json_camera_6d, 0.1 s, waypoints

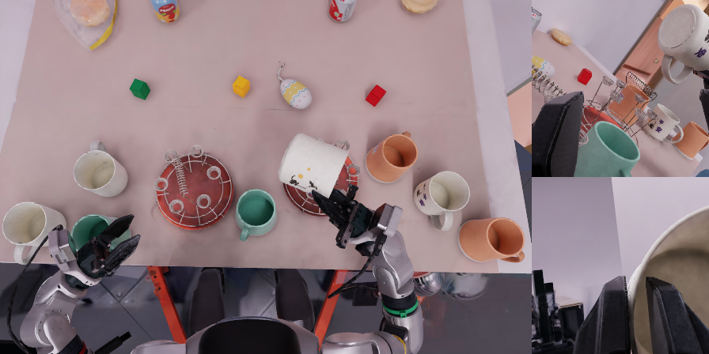R 85 24 565, -72 -56 -41, 45 -82 34, 9. L -235 91 624, 74 -67 0, 46 50 -73, 54. Camera 853, 2 -26 -97
{"right": {"position": [0.085, 0.024, 0.565], "rotation": [0.524, -0.058, -0.850, 0.454, -0.825, 0.337], "gripper": 0.009}, "left": {"position": [-0.235, 0.091, 0.624], "rotation": [-0.491, -0.546, -0.679, 0.459, 0.500, -0.734], "gripper": 0.054}}

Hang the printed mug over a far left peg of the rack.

{"right": {"position": [0.020, 0.032, 0.550], "rotation": [0.721, -0.224, -0.656, 0.205, -0.835, 0.511], "gripper": 0.000}, "left": {"position": [-0.219, 0.093, 0.619], "rotation": [-0.541, -0.537, -0.647, 0.325, 0.576, -0.750], "gripper": 0.055}}
